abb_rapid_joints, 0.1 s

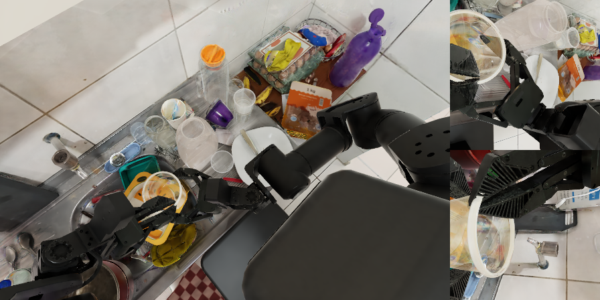R joints -31 -40 78 -133 -45 18 -44, 350 112 309, 71 65 -28, 67 -74 -2, 81. L joints -17 59 -11 -148 23 61 -69, 299 106 360, -2 -66 -75, -100 2 1, 3. Camera 175 43 925, 24 -22 -95, -67 -75 0
T_ROB_R: MoveAbsJ [-30.5,-39.6,77.7,-133.2,-45.0,17.9,-43.8], vmax, fine, tool0;
T_ROB_R: g_MoveTo 81.1;
T_ROB_L: MoveAbsJ [-16.7,58.7,-11.4,-147.5,22.6,61.3,-69.5], vmax, fine, tool0;
T_ROB_L: g_MoveTo 2.6;

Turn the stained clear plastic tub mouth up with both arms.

T_ROB_R: MoveAbsJ [-26.7,-38.7,80.3,-128.4,-35.4,8.9,-43.2], vmax, fine, tool0;
T_ROB_R: g_MoveTo 70.5;
T_ROB_L: MoveAbsJ [-18.2,61.5,-15.3,-152.2,18.8,61.0,-67.4], vmax, fine, tool0;
T_ROB_L: g_MoveTo 0.0;
